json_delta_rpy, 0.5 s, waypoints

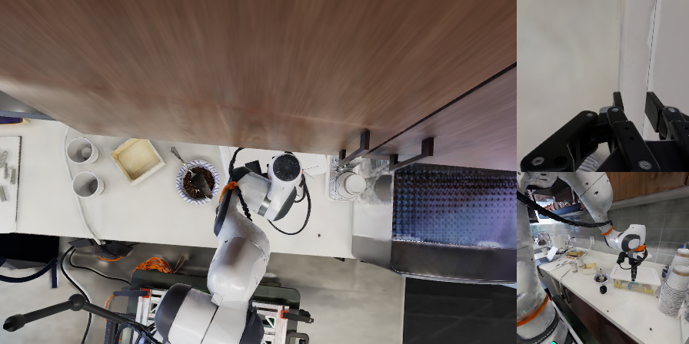R 499 -156 132, 0 0 -100, 93 37 0, 25. Camera 350 -92 1560, 11 1 -99, 13 -99 1

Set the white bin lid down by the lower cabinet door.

{"arm": {"position": {"x": -48.5, "y": 13.7, "z": 51.0}, "rotation": {"roll": 0.0, "pitch": 0.0, "yaw": -5.7}, "grip": 0.00}}
